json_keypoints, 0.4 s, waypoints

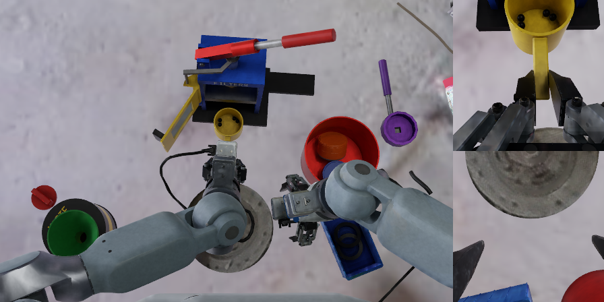R 228 -103 104, -5 29 -96, 99 17 0, 101. L 370 25 74, 57 -4 -82, -7 -100 0, 14. Camera 127 26 1329, 19 0 -98, 0 -100 0
{"right": {"points": [234.5, -137.7, 218.8, 168.7, -113.1, 104.3, 287.8, -93.0, 103.9]}, "left": {"points": [301.5, 29.6, 172.7, 368.6, 7.8, 74.2, 371.0, 41.6, 74.2]}}

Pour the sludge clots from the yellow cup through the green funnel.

{"right": {"points": [234.9, -137.4, 219.1, 168.8, -113.0, 104.5, 288.5, -92.4, 104.3]}, "left": {"points": [294.5, 29.2, 174.7, 363.4, 14.8, 77.0, 364.8, 34.8, 77.1]}}
